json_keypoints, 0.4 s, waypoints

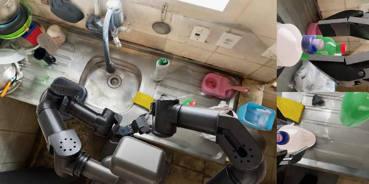R 301 -27 220, 0 0 -100, -97 -25 0, 42. L 301 -31 133, 69 -68 -26, -70 -71 0, 59. Camera 124 5 1201, 24 10 -96, 38 -93 -1
{"right": {"points": [301.0, -26.3, 340.5, 330.6, -18.7, 220.3, 270.5, -34.4, 220.6]}, "left": {"points": [218.6, 51.0, 163.3, 273.2, -58.7, 132.6, 328.7, -2.8, 132.6]}}

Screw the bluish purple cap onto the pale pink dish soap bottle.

{"right": {"points": [300.2, -25.6, 326.9, 329.6, -18.0, 206.7, 269.0, -34.0, 207.2]}, "left": {"points": [218.7, 51.1, 163.2, 287.2, -44.5, 132.6, 314.8, -16.7, 132.5]}}
